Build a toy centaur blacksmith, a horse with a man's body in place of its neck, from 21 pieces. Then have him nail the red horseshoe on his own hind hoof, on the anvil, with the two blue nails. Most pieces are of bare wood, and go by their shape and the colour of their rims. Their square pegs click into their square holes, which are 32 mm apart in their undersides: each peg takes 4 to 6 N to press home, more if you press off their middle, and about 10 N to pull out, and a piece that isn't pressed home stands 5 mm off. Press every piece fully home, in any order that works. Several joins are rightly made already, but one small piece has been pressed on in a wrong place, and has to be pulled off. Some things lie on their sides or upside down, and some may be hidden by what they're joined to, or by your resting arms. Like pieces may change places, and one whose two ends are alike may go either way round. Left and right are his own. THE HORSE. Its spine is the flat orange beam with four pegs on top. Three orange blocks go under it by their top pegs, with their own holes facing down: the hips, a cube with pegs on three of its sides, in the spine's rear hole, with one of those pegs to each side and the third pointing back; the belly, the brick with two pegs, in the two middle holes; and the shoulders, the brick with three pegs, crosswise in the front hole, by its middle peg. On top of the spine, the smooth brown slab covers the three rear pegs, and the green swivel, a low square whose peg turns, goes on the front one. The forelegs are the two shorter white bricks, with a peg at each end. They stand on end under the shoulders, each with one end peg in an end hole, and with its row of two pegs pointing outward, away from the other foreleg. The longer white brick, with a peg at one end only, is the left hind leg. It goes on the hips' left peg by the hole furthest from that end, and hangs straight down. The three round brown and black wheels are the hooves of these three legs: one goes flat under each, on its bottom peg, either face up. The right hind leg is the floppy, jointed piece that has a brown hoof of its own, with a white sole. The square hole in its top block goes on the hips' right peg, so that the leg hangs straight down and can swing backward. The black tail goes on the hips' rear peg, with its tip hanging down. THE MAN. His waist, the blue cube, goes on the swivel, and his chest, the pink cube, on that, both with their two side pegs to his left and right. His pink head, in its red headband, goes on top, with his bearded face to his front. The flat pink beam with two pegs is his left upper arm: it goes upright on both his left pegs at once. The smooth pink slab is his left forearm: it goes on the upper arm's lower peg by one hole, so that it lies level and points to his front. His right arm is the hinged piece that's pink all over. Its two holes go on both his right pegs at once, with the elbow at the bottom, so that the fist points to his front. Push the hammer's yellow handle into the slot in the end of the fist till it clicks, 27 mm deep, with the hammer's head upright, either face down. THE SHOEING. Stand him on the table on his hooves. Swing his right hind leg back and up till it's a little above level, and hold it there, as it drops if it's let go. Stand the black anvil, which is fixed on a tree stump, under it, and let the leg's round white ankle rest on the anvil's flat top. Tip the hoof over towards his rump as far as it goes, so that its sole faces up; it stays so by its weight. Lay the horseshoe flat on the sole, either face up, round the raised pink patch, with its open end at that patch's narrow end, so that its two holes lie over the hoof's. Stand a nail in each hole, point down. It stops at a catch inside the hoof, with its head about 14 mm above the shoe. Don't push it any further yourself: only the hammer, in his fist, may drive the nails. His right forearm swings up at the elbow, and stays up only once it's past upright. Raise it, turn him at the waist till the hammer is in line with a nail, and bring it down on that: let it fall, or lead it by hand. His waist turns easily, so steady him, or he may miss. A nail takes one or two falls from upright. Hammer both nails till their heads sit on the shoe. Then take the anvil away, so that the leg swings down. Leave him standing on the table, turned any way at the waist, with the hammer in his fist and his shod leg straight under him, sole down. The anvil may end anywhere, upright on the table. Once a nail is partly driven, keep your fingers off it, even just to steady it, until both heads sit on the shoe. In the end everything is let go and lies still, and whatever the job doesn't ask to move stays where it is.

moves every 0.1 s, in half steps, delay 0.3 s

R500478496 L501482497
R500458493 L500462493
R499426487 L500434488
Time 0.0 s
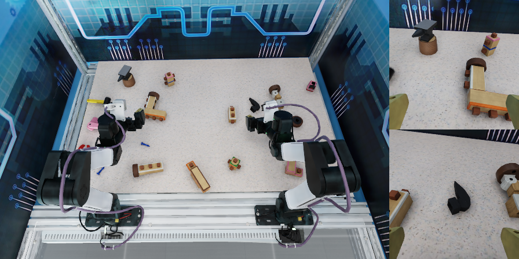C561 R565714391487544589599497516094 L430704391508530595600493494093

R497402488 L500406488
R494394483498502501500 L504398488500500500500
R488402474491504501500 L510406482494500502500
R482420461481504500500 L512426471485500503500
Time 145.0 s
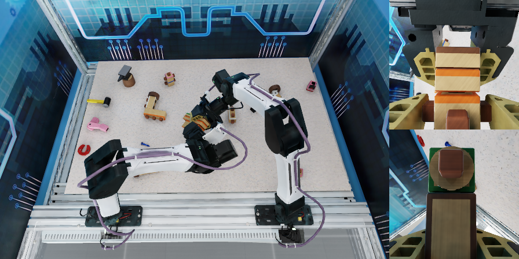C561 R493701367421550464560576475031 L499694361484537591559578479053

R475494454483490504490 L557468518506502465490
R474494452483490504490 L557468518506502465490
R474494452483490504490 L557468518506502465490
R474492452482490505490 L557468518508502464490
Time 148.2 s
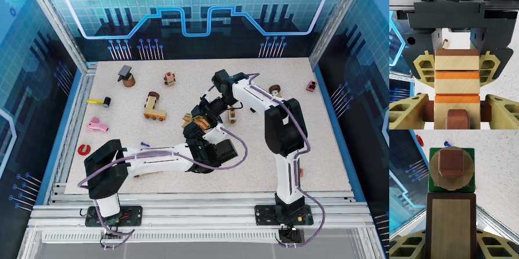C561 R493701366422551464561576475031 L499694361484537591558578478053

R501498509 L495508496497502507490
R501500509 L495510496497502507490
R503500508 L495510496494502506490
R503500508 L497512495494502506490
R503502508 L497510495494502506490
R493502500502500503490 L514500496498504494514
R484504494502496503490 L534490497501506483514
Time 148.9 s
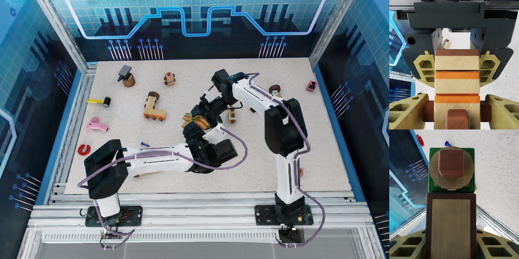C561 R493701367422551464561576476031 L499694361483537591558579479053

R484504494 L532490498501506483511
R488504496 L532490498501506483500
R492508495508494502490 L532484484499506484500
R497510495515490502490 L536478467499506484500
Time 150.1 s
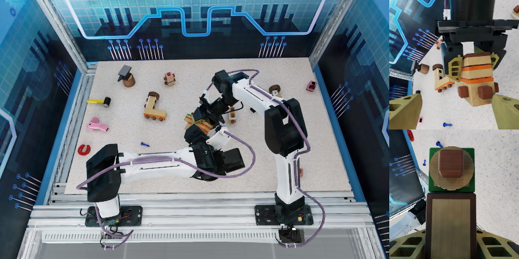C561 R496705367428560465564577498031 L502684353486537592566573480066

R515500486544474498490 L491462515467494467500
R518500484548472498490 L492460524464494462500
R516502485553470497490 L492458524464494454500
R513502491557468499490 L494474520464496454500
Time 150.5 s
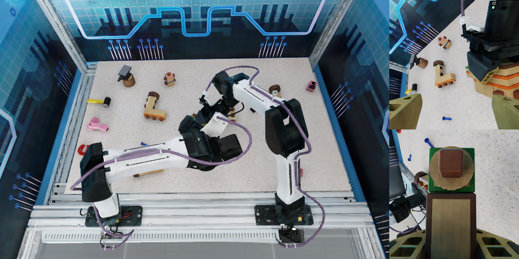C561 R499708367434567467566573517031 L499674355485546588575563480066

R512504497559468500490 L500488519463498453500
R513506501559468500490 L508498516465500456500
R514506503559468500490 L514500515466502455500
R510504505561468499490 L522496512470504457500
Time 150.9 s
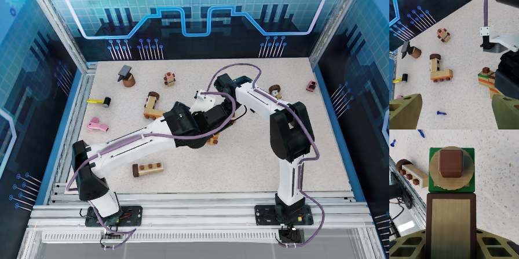C561 R504710365441575472565565538031 L492666362486558580587546482066

R510504505561468499490 L525492510474506460500
R510504508562468501490 L533490503483508466500
R509504511562468501490 L537490495487512473500
R509504513562468501490 L541490490492512477500
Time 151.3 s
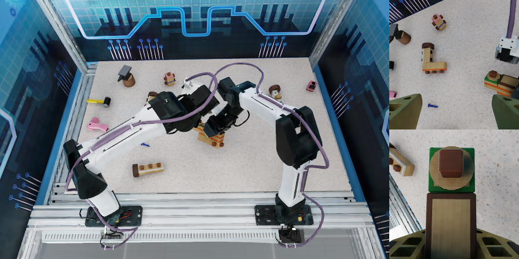C561 R508712363447582480560553560031 L487667366490570571593531483066

R507504515562468501490 L539490494494512480500
R508502516564468499490 L537488495495510482500
R508500516565470501490 L536488496495510482500
R506510520563470502490 L536486496495510482500
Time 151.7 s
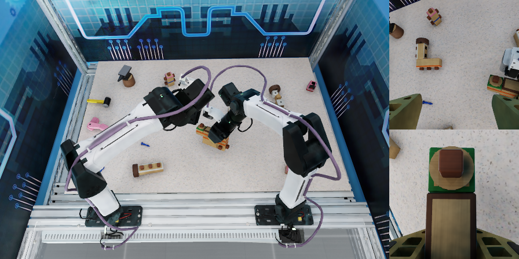C561 R512715362451587491550537578031 L487667366493574567595525482066

R502518522560472502490 L536486496496510483500
R495512525550478504490 L536486496498510482500
R487510527539486506490 L537488498498510482500
R481502529531492508490 L537488498496510483500
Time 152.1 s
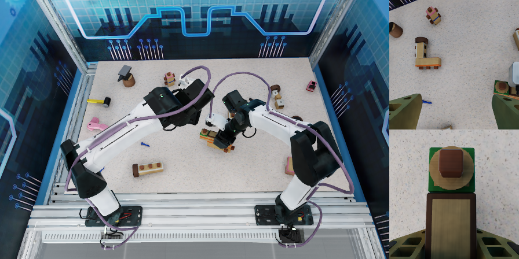C561 R516718361454589502539518591031 L487667366493574567595525482066

R480504525527496509490 L537488498496510483500
R482506521523498507490 L537488498498510482500
R483508518520498506490 L537490498498510482500
R482508516518498505490 L537490498496510483500
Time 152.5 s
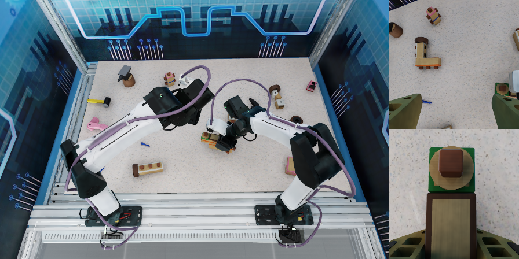C561 R517722362455589508532508594031 L487667366493574567595525482066

R484512515516498506490 L537490498496510483500
R484518512515500505490 L537490498496510483500
R486516511512500504490 L537490498496510483500
R486512511512500504490 L537490498496510483500
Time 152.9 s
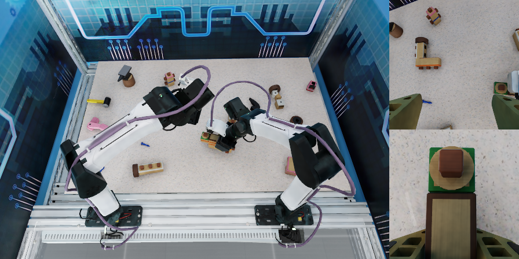C561 R517723362454588511531505595031 L487667366493574567595525482066

R484508512512500504490 L532492498497510485500
R486506511512500504490 L529496501500508488500
R487506509512500504490 L523496502501506490500
R487508509509500503490 L521496503502506492500
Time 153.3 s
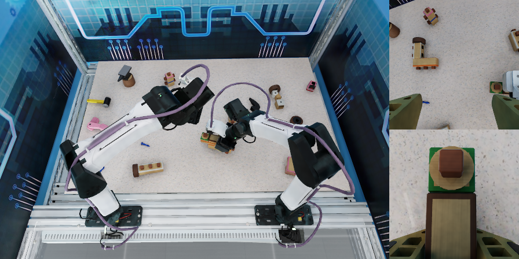C561 R516724363454588511531504595031 L488666366496575566596522481066

R487506509509500503490 L519496504502506492500
R487506509509500503490 L518494505503504493500
R487506509509500503490 L518494505503504493500
R487506509509500503490 L517494504503504493500
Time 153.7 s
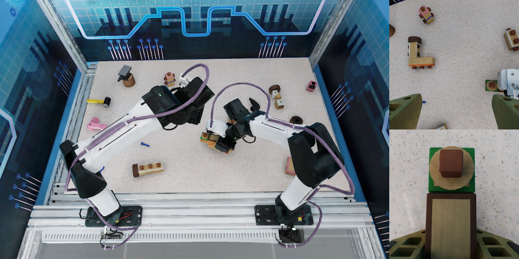C561 R516725363453588512531504595031 L489666365498576565596520479066

R487506509509500503490 L515494505503504493500
R487506509511500502490 L517494504503504493500
R489504509509500503490 L517494504503504493500
R490500511509500503490 L518494505503504493500
R491498513508502505490 L515494505503504493500
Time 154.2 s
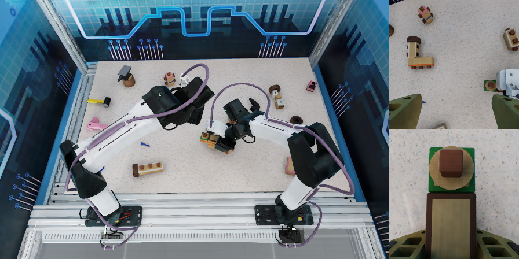C561 R516725363453588512531504595031 L489666365499576565596519479066

R493498512508502505490 L515494505503504493500
R493500512507502503490 L517494504503504493500
R493498512507502503490 L517494504503504493500
R493498512507502503490 L517494504503504493500
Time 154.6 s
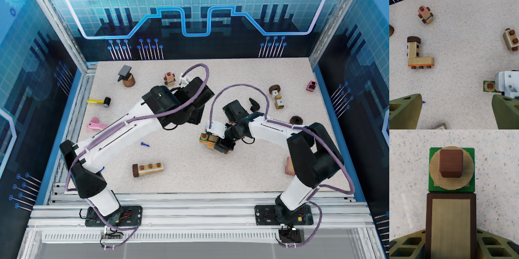C561 R515725363453587513530503595031 L489666365499576565596519479066

R493498512507502503490 L515494505503504493500
R493498512507502503490 L517494504503504493500
R492498510507502503490 L515496505502504496500
R494498509507502503490 L512496504502504496500
R496500505 L512496504502504496500
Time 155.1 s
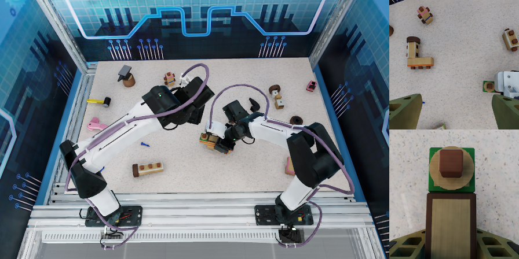C561 R515725363453587513530502595031 L490666365499576565596519479066

R498500504 L512496504502504496500
R498498504 L512496504502504496500
R498498504 L512496504
R498496504 L511496502
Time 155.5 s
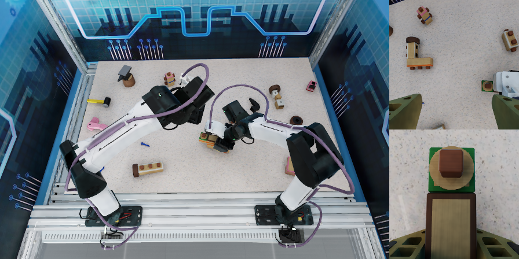C561 R515725363453587515530500595031 L490666365500576565596518479066

R497498502 L508498502
R497498502 L506498501
R497498502 L506498501
R497502502 L506498501
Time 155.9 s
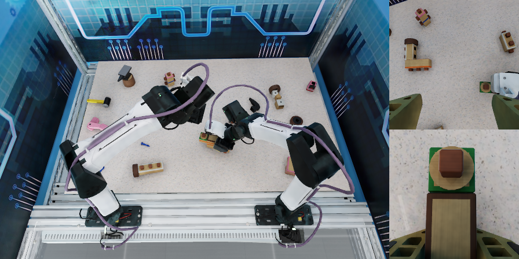C561 R515725364453587515530500595031 L491666366501575566596517479066

R498508504 L506498501
R499512503 L506498501
R499514503 L506498501
R499510503 L506498501
R498506504 L504498500
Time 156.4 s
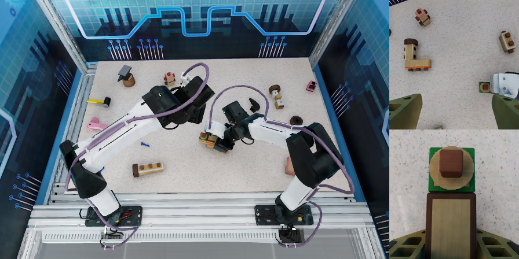C561 R515726364452587515530500595031 L491666366501575566596517478066

R498500504 L503500501
R498502504
hold
hold
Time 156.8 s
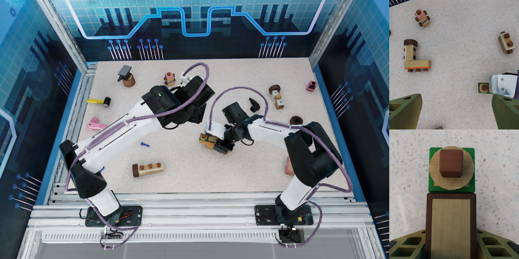C561 R515727364452587515530500595031 L491665366502575566596517478066

hold
hold
hold
hold
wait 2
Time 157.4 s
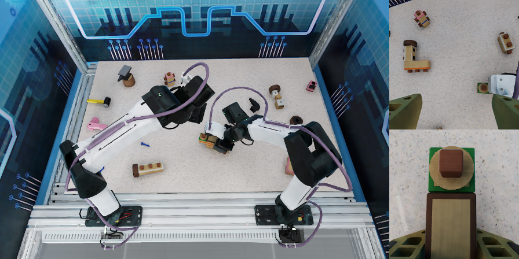C561 R515728364452586516530499595031 L491665366502575566596517478066

hold
R502500499498500501540
R502500499498500501540
R501500497497500499525
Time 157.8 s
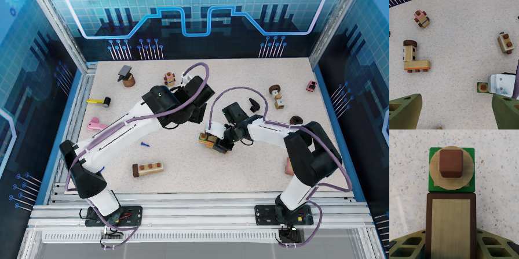C561 R515728364452586516531499595031 L491665366502575566596517478066

hold
hold
R502502496
R502502496
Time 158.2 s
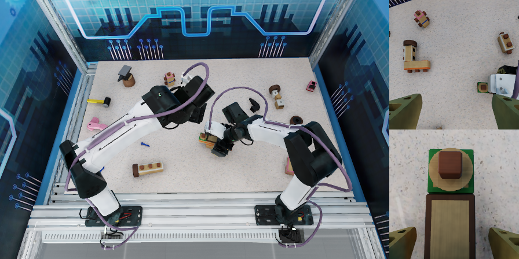C561 R514728364452586517531499595070 L491665366502575566596517478066

R502502496
R515476493
R528450489
R552416488497502499500
R566380491501506502500
R560394509499520503500
R550430511493530500500
R541472512485538498500
R541488519482546497500
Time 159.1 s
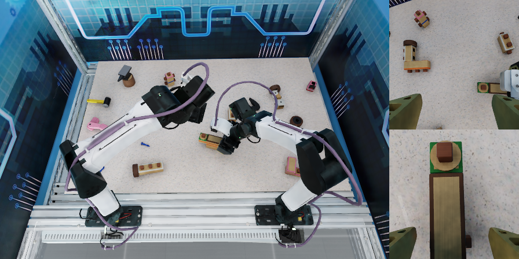C561 R521718364453586519536499593070 L491665366502575566596517478066

R542488532485552498500
R541488542486556497500
R541492545486558497500
R541496542486558497500
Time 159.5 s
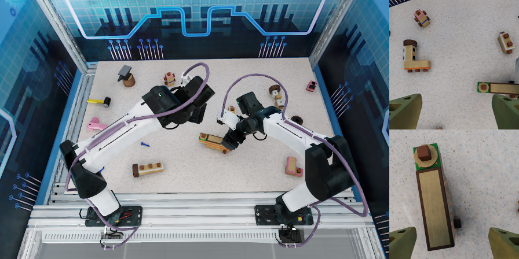C561 R526714366456587522551504586070 L491665366502575566596517478066

R542494544488558496500
R544494546488558496500
R545492547488558496500
R545492545488560496500
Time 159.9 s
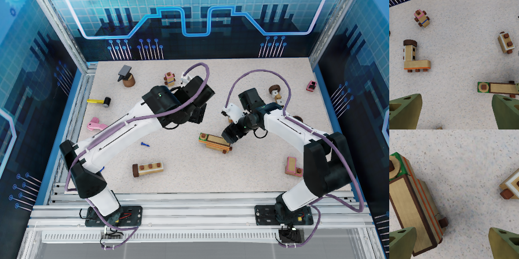C561 R531715372463589526571509570070 L491666366502575566596517478066

R548494541487560494500
R546494539487560494500
R548496541487560494500
R549496540487560494500
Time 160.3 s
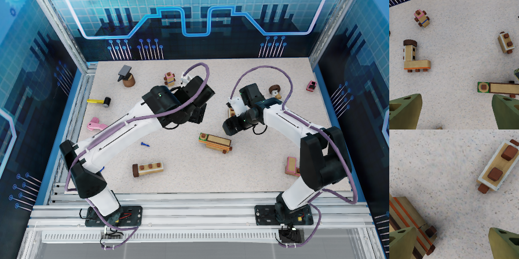C561 R535715378470591530587512548070 L491666366502575566596517478066

R551496539487560494500
R553496538486560493500
R551496536486560493500
R552496533486560493500
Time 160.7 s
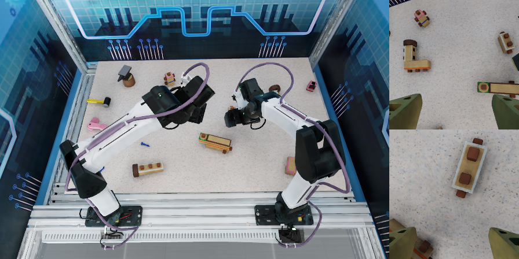C561 R540716384479593531596514523070 L491666366502575566596517478066

R554498532486560493500
R555498531486560493500
R557498530485560491500
R556498528483560492500
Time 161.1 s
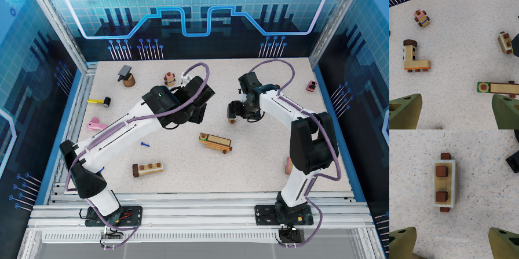C561 R544717390488595530599514496070 L491666366502575566596517478066

R557498525483560492500
R556500521483558492500
R558500517482558490500
R558500517482558490500
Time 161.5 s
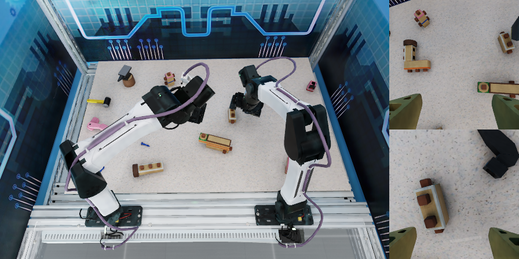C561 R548717396496596527594513469070 L491666366502575566596517478066

R558500517479560490500
R559502514479560490500
R560508512479558490500
R563512505478556488500
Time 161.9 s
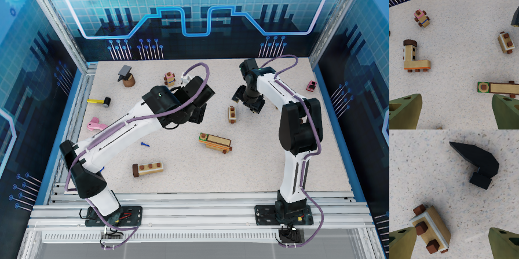C561 R552718402502597522583511445070 L491666366502575566596517478066

R553510494481542489500
R547516484484528489500
R540518477486516490500
R536520482489510490500
